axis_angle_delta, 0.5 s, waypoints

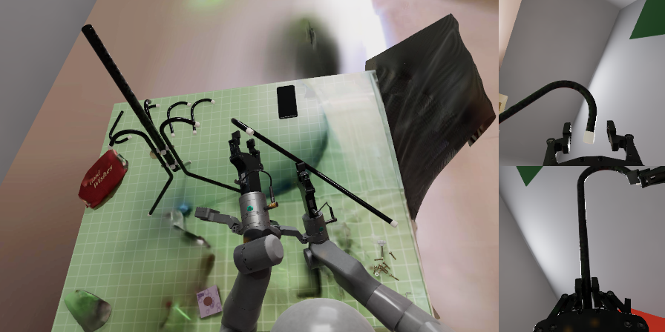R 557 33 337, 65 13 75, -70 -27 66, 12. L 527 149 510, 99 12 12, -16 45 88, 46. Camera -4 1 1206, 55 16 -82, 1 -98 -18

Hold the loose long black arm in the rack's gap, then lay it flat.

right position: 0.0 0.0 0.0; rotation: 0.69 -0.72 0.07 0.1; gripper: 0.0
left position: 4.4 0.8 1.3; rotation: 0.94 -0.28 -0.19 0.4; gripper: 3.0
